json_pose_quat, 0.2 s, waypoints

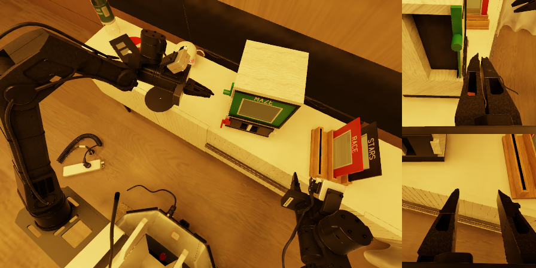R 392 -221 414, 85 22 -48, 25 -97 0, 36. L 439 111 493, 28 -94 -18, -96 -28 0, 0. Camera 183 -33 919, 32 21 -92, 54 -84 0
{"right": {"position": [0.392, -0.221, 0.414], "rotation": [0.064, -0.852, -0.111, -0.507], "gripper": 0.036}, "left": {"position": [0.439, 0.111, 0.493], "rotation": [0.385, 0.614, -0.459, 0.514], "gripper": 0.000}}

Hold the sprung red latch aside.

{"right": {"position": [0.398, -0.197, 0.397], "rotation": [0.061, -0.859, -0.112, -0.495]}, "left": {"position": [0.441, 0.110, 0.483], "rotation": [0.366, 0.588, -0.488, 0.532], "gripper": 0.041}}
